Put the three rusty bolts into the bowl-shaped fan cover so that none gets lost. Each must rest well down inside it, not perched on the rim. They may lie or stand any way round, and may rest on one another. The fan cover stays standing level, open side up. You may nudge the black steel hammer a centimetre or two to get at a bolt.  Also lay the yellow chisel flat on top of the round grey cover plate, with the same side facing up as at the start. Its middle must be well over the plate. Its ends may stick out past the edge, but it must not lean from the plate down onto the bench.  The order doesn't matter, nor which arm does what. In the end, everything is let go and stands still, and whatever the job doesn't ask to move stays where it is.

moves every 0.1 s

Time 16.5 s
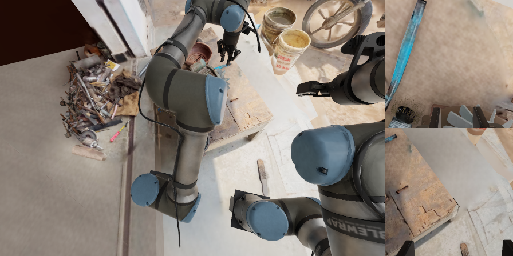C567 R582610317510589544598500479088 L529671412489598487568498427036

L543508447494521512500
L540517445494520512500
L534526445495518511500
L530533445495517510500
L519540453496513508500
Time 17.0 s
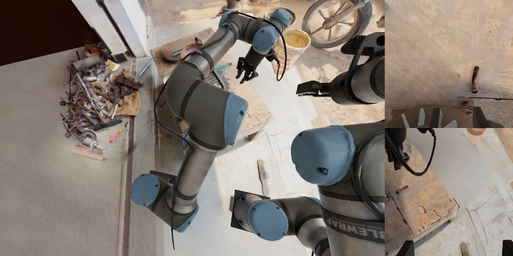C567 R582610317510589544598500479088 L547679387467593485543500410036

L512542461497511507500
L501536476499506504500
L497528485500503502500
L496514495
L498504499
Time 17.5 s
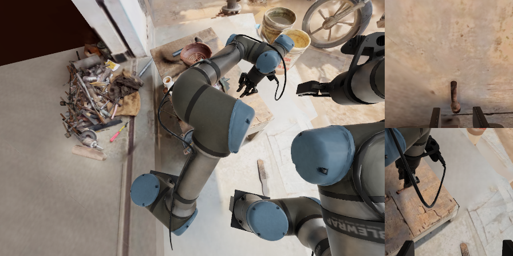C567 R582610317510589544598500479088 L549695376460590486533500406036

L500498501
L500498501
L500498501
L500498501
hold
